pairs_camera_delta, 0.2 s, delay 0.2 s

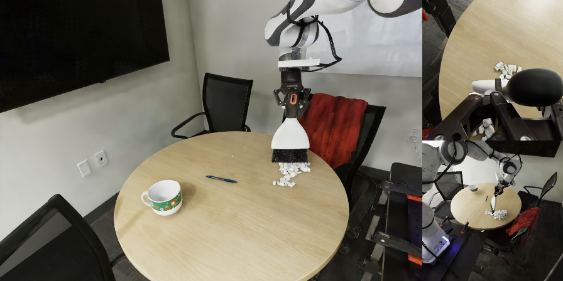R 308 -105 883, 1 100 -7, -99 2 14, 39. Camera 640, -10 -87 -49

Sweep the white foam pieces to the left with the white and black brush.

position x=-6 y=-2 z=+13 rotation rx=+2.4 ry=+0.4 rz=-1.3 grip=-39
